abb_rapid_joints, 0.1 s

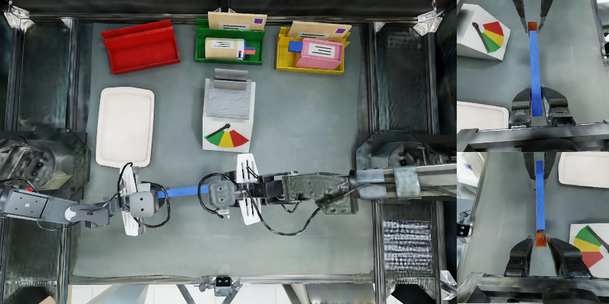R joints 7 8 28 -1 16 2, -54 1 81, -7 60 -80, 99 11 0, 22. L joints -26 -11 58 69 22 -95, -71 148 61, 7 -64 -76, -99 -11 0, 17. Camera -10 -1 705, 7 -2 -100, 0 -100 2
T_ROB_R: MoveAbsJ [7.2,8.0,27.9,-0.9,16.2,2.1], vmax, fine, tool0;
T_ROB_R: g_MoveTo 22.5;
T_ROB_L: MoveAbsJ [-25.6,-11.5,57.8,69.3,21.6,-94.8], vmax, fine, tool0;
T_ROB_L: g_MoveTo 17.0;

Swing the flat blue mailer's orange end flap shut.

T_ROB_R: MoveAbsJ [7.2,10.8,21.9,-1.1,22.7,2.2], vmax, fine, tool0;
T_ROB_R: g_MoveTo 11.9;
T_ROB_L: MoveAbsJ [-25.6,-11.5,57.8,69.1,21.7,-94.6], vmax, fine, tool0;
T_ROB_L: g_MoveTo 0.0;
